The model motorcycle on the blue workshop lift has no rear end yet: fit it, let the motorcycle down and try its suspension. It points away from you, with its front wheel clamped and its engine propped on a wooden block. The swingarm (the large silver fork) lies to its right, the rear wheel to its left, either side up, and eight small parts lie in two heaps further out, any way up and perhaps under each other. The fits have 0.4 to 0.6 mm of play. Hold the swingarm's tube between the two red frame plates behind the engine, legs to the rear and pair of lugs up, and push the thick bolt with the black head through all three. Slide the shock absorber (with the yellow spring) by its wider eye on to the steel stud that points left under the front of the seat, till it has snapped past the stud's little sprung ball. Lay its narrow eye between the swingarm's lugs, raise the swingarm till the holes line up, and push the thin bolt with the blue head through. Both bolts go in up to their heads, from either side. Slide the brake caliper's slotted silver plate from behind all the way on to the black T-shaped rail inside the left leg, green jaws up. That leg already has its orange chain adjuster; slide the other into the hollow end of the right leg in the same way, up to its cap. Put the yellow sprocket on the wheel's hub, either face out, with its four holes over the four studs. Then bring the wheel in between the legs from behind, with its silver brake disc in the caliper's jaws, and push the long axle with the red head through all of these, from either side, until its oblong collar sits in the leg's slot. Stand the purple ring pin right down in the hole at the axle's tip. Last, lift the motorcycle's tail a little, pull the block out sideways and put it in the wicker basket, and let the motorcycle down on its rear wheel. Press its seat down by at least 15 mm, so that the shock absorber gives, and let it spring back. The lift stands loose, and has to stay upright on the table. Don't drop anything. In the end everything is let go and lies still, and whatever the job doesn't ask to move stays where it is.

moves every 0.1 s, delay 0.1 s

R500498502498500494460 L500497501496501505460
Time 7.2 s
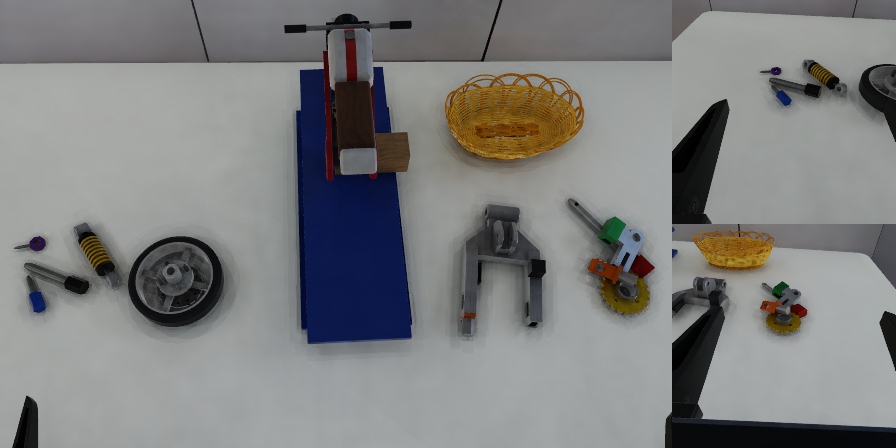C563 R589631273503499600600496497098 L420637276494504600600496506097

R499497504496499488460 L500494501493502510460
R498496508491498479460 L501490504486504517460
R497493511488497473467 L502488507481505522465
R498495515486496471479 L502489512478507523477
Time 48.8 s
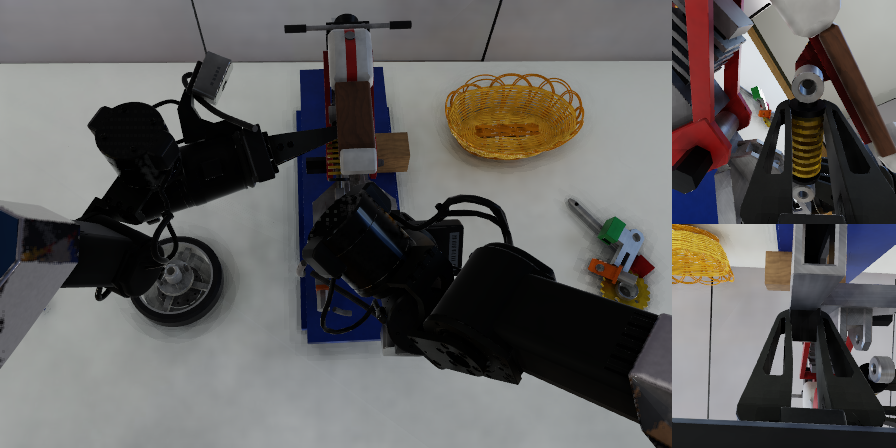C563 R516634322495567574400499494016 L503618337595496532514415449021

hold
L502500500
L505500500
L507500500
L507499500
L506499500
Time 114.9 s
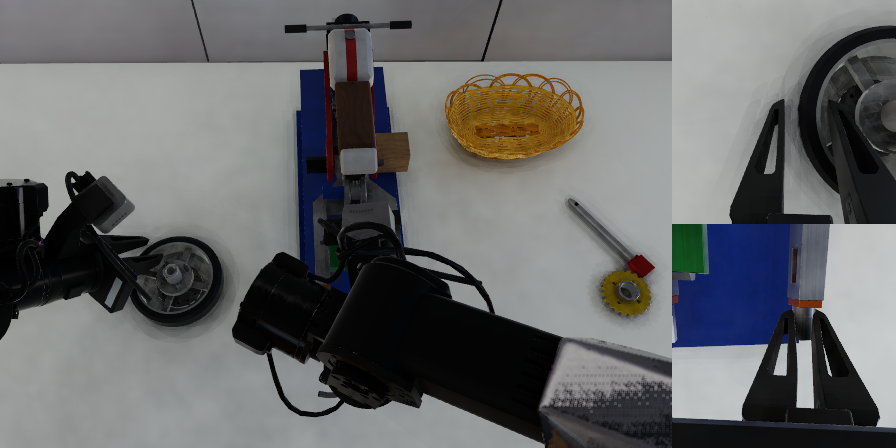C563 R518639303521581555596473503012 L448660324550570551572499430028

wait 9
L500500500500499500472
L500500500500499500472
L500500500500500500485
L500500500500500500488
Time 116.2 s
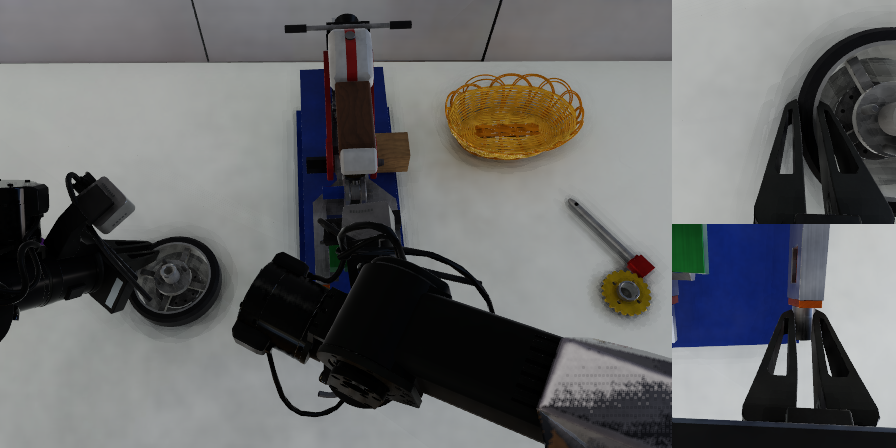C563 R518639303521581555596473503012 L448660324550570551572499431013

L500500500500500500488
L500500500500500500488
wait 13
R499499501500500501526 L500496500
R499499501500500501526 L500491500
R499496496500500500520 L505480493502504504490
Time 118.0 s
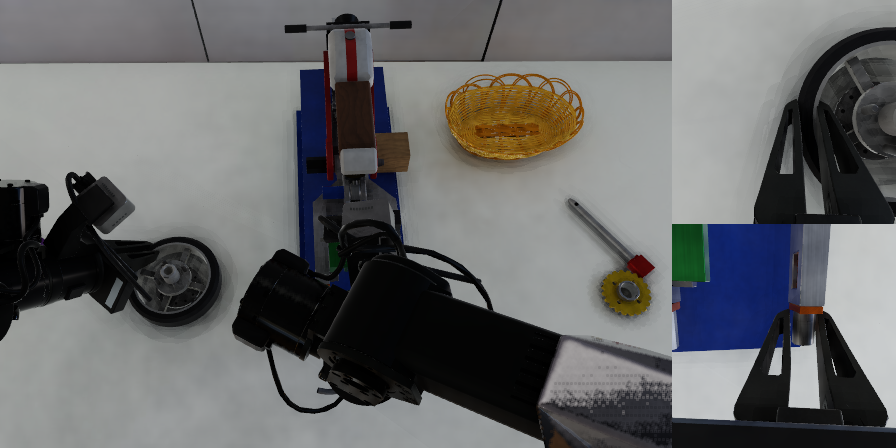C563 R517639304520580556597474502026 L448660324550571550572499431013

R498492490 L510468489505509506490
R500485486498497502500 L520456478508518510490
R504480482497495504500 L526453469509524514490
R519478483496491510500 L534451467510527515490
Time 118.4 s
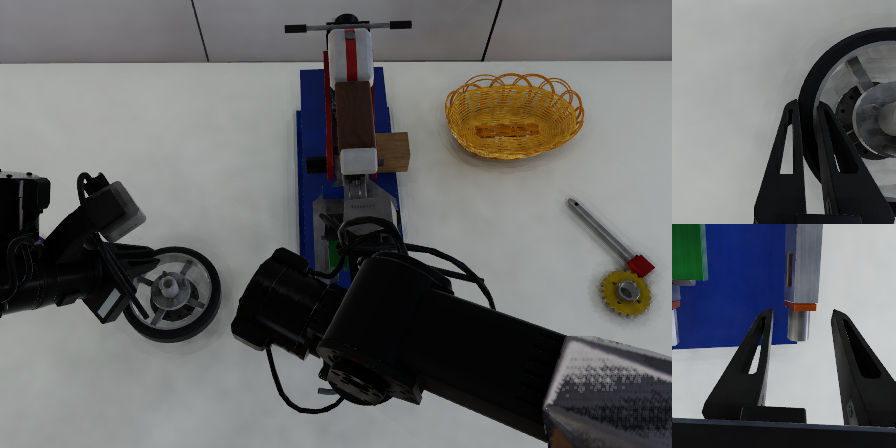C563 R518637303520581555597474503037 L452650316548575544559510420013

R532479485494488514500 L537453470512528514490
R546476486494487518500 L541456473514528512490
R549471486495487520500 L544458473515528511490
R547472485495486521500 L548460475517528508490
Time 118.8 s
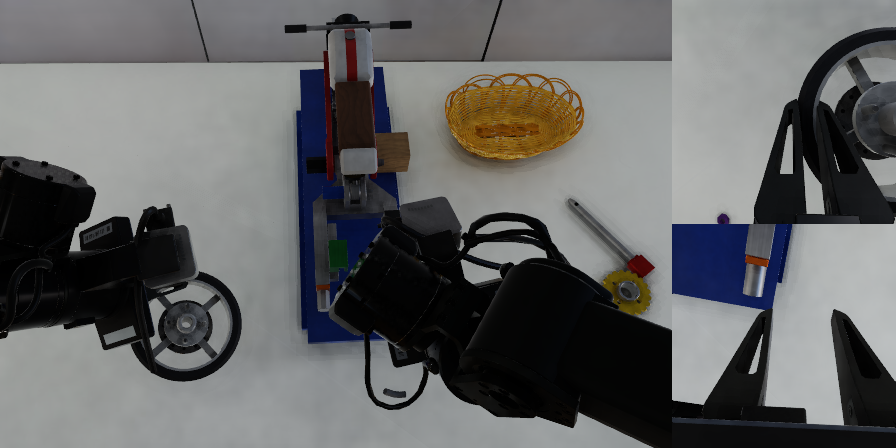C563 R528633298497588547597490524037 L466634305547579538521532407013

R542474485496484521500 L551461477518528506490
R535479486498483520500 L554463478520527503490
R529483487498483518500 L557464480522525501490
R524486488498482516500 L557471485524521498490
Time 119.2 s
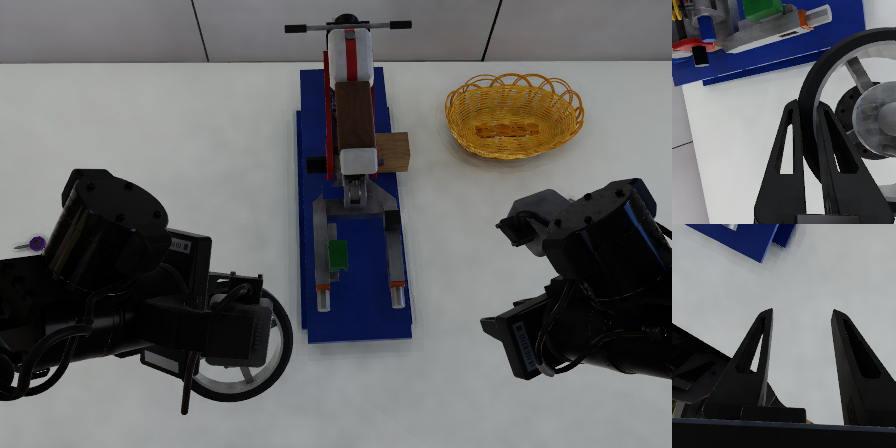C563 R540627293463586534586518549037 L485620296554574539484555418013

R521489489498482515500 L557475489525519495490
R516491489497480515500 L547485494521513494490
R513492490497478515500 L537493499517509495490
R505493493496476514500 L523497501511505497490
